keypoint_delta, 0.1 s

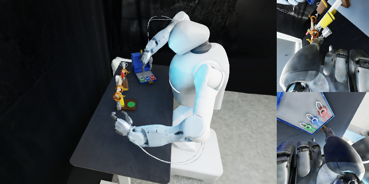R 80 863 1261, 8 99 -13, 93 -3 36, 52, tips -59 -61 200, -56 -123 201, -27 -76 98, -7 -80 92, 11 -87 83. L -126 806 681, -25 18 95, -97 0 -25, 38, tips -50 73 198, -49 120 198, -22 76 100, -3 78 94, 16 85 83. Camera 973, 0 67 74, 100 0 0

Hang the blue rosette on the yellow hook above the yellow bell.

R509507506492496491500500494t500500500i500500500 L500500500495500499504500502t500500500i500500500l500500500
